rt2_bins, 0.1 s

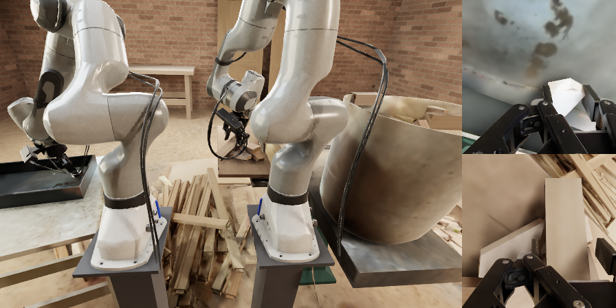R 438 -97 144, 25 22 -94, 71 62 34, 63. L 374 598 30, 17 -21 -96, 76 65 -1, 37. Camera -534 -7 599, 88 -8 -46, -7 -100 4

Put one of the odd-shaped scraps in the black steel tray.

0 128 128 127 128 127 128 185 128 128 127 128 128 128 104
